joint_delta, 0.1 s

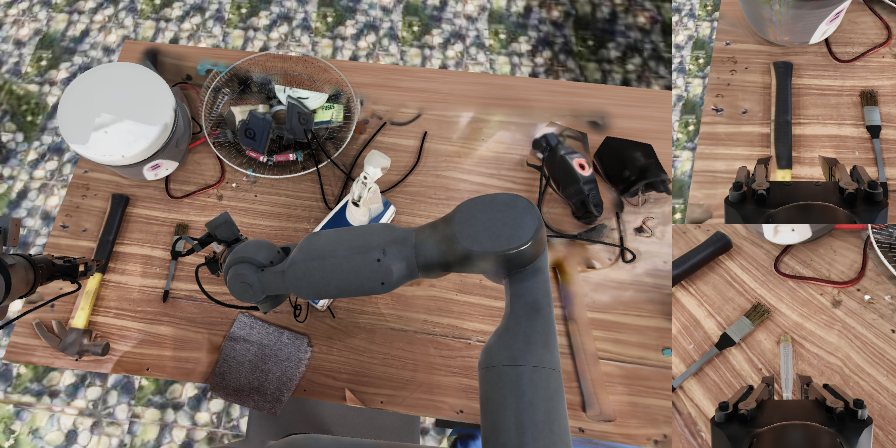R joints -155 -90 100 93 127 -16 46, 421 269 12, 35 46 -82, 71 -70 -9, 23. L joints 54 37 15 -118 -115 20 1, 350 490 92, 42 0 -91, -1 -100 0, 52. Camera 128 -4 927, 38 4 -93, 9 -100 0

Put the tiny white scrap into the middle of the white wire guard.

R499500500500500500500501 L500500500500500500500501
